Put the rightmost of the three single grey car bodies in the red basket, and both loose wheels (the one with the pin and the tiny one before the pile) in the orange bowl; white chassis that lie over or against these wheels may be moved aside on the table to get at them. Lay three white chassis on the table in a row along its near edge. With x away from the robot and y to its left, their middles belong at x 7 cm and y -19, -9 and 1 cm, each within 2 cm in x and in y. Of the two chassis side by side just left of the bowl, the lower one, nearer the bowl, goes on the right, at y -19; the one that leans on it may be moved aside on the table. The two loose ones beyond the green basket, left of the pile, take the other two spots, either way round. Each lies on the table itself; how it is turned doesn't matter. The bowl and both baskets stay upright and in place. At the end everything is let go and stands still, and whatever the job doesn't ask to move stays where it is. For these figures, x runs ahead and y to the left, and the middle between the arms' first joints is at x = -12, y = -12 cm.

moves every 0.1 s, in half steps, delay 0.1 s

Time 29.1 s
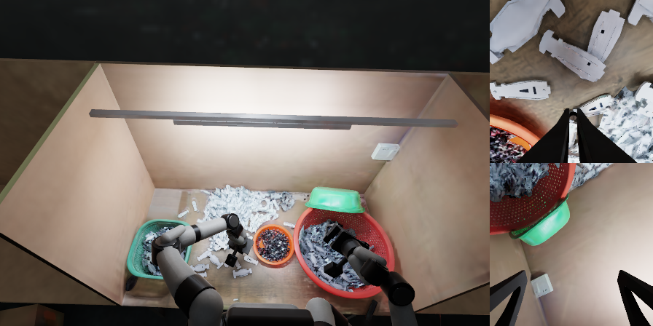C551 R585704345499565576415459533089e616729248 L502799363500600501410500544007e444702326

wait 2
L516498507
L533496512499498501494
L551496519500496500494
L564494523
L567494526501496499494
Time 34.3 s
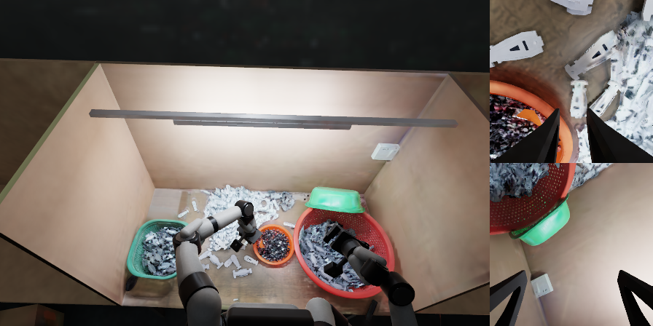C551 R585704345499565576415459533089e616729248 L511797375498600501424498565026e458708333

L494518497499504499500
L494516497
L494512500499504499500e503496500
L496512501e504492501
L496510504
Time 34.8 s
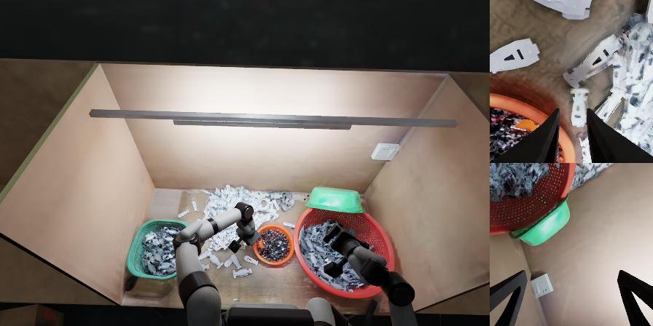C551 R585704345499565576415459533089e616729248 L509801374498600498426500567026e458710333

L500506508503502497500
L500506506
L503504503
L504502501
L506502500
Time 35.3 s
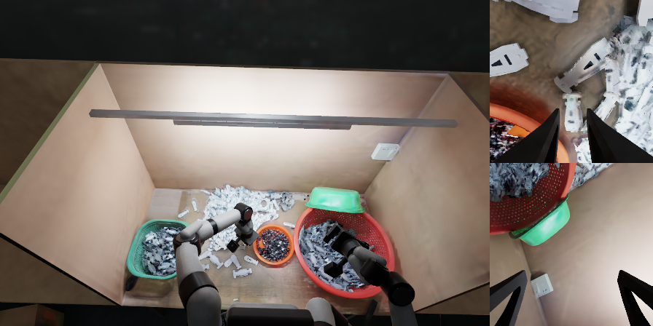C551 R585704345499565576415459533089e616729248 L508801375499600500427499568026e458709333

L506502500
L504502501
L503502500
L503502500
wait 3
L499506499500500500505
L499510499500500500505
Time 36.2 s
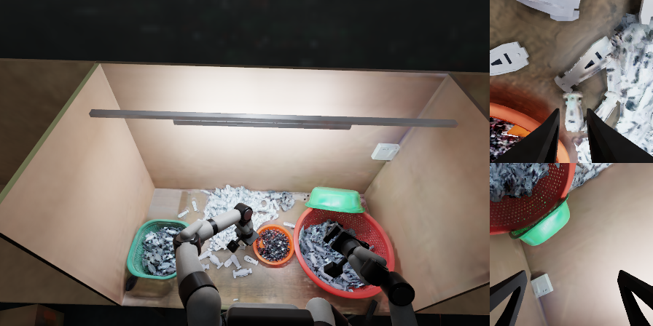C551 R585704345499565576415459533089e616729248 L509802375500600500427500568028e458710333

L499510496
L499508496
L499510499
L499508499
L499510499
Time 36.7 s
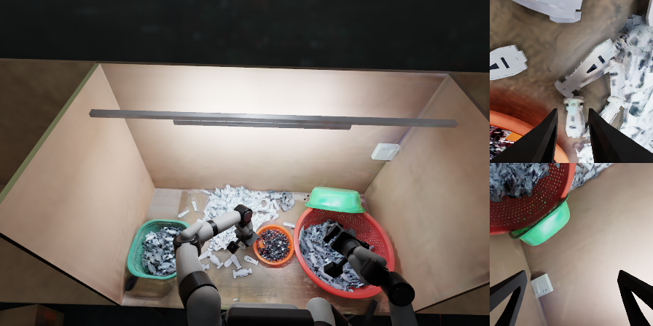C551 R585704345499565576415459533089e616729248 L508804374500600500427500568030e458711333

L499512501
L499510501
L504508499
L504508499
L503510500
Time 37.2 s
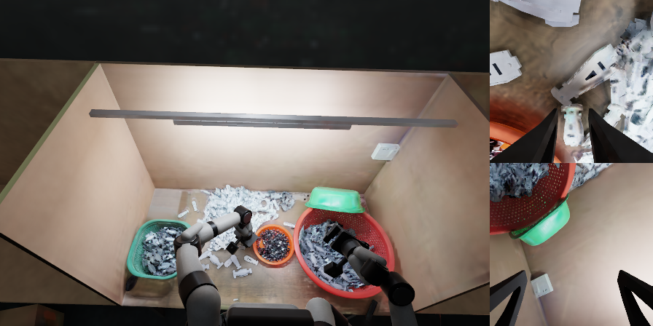C551 R585704345499565576415459533089e616729248 L508806375500600500427500568030e458712333

L501510499e509498503
L503510500
L500500500
hold
hold
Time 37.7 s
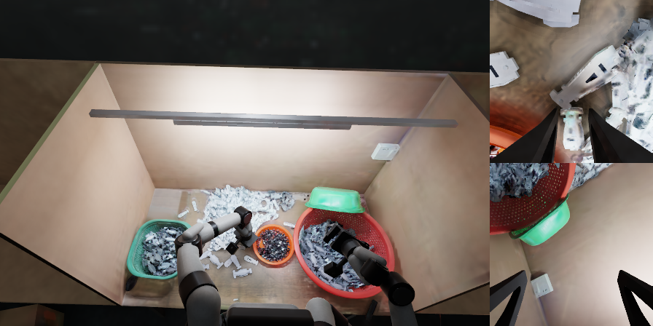C551 R585704345499565576415459533089e616729248 L508807375500600500427500568030e459712333

hold
L499502501500500500470
L499502501500500500470
L500500500501500501481
L499500501501500501481
L499500501501500501481
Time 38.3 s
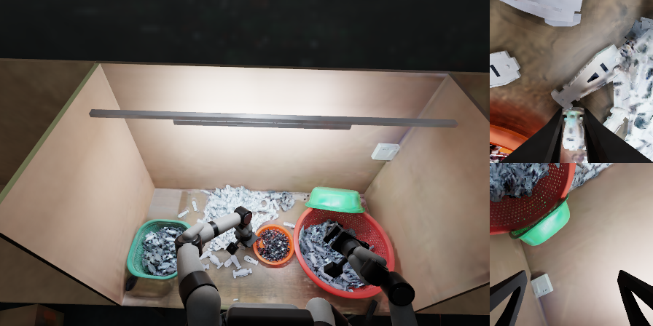C551 R585704345499565576415459533089e616729248 L508807375500600500427500568020e458711333

L497488497
L496474496
L484454482
L467436476
L472456486
